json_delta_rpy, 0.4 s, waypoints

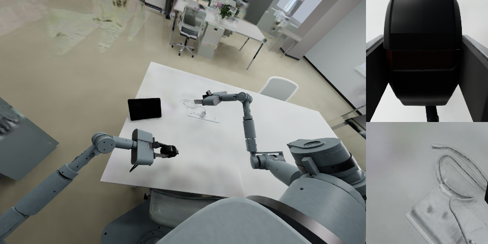R 665 -616 203, 68 14 -72, 22 -98 2, 88. L 430 -218 170, -28 -78 -55, -94 35 -1, 45. Base. Head -34 60. Camera 254 -29 803, 38 -48 -79, -49 -83 27

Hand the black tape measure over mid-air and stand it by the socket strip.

{"right": {"position": {"x": 0.2, "y": 0.1, "z": 0.0}, "grip": 0.99}, "left": {"grip": 0.39}, "base": {"forward": -3.1, "left": -4.6, "turn_left": 2.2}, "head": {"pan": 0.0, "tilt": -0.1}}
